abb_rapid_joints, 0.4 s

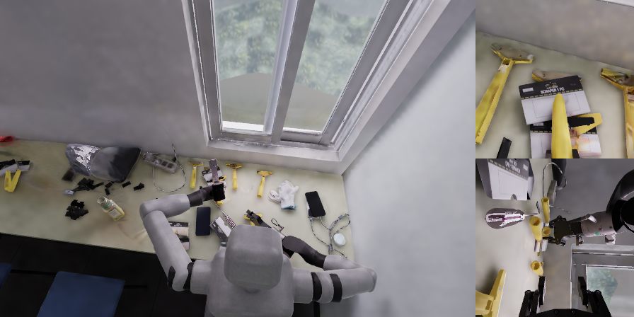R joints 18 51 -74 -109 -53 11 -18, 346 9 102, 61 79 -10, 6 8 99, 43. L joints -76 39 105 -91 -129 -2 62, 531 211 43, 55 17 -82, 30 -95 0, 28. Camera -99 48 1328, 54 3 -84, 8 -100 1
T_ROB_R: MoveAbsJ [17.6,50.8,-73.8,-109.0,-52.6,11.1,-18.5], vmax, fine, tool0;
T_ROB_R: g_MoveTo 43.3;
T_ROB_L: MoveAbsJ [-75.6,39.3,105.3,-91.4,-129.3,-1.8,62.0], vmax, fine, tool0;
T_ROB_L: g_MoveTo 27.8;

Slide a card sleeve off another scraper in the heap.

T_ROB_R: g_MoveTo 43.5;
T_ROB_L: MoveAbsJ [-75.6,40.9,105.7,-97.0,-128.6,-4.6,65.1], vmax, fine, tool0;
T_ROB_L: g_MoveTo 0.0;
